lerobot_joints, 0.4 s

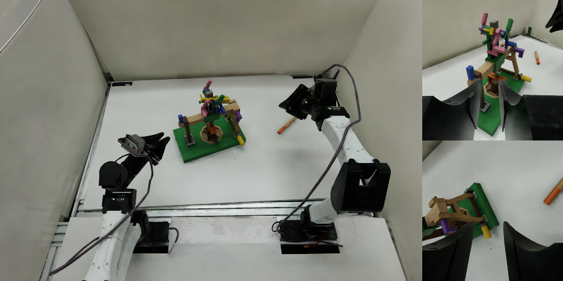R joints -3 85 68 -20 -18 35, 416 -250 223, 78 27 -56, -17 -78 -61, 37. L joints -1 26 18 22 36 -8, 242 197 295, 77 -60 21, -61 -79 -2, 22. Camera -191 23 964, 53 2 -85, -1 -100 -3
{"right_j1.pos": -2.8, "right_j2.pos": 84.8, "right_j3.pos": 67.9, "right_j4.pos": -19.6, "right_j5.pos": -17.9, "right_j6.pos": 35.0, "right_grip.pos": 42, "left_j1.pos": -1.4, "left_j2.pos": 26.1, "left_j3.pos": 18.3, "left_j4.pos": 22.1, "left_j5.pos": 36.0, "left_j6.pos": -7.8, "left_grip.pos": 25}

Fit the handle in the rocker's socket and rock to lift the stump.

{"right_j1.pos": -0.7, "right_j2.pos": 96.9, "right_j3.pos": 84.8, "right_j4.pos": -42.0, "right_j5.pos": -5.9, "right_j6.pos": 40.9, "right_grip.pos": 43, "left_j1.pos": -0.8, "left_j2.pos": 26.3, "left_j3.pos": 18.3, "left_j4.pos": 24.8, "left_j5.pos": 36.9, "left_j6.pos": -11.0, "left_grip.pos": 25}
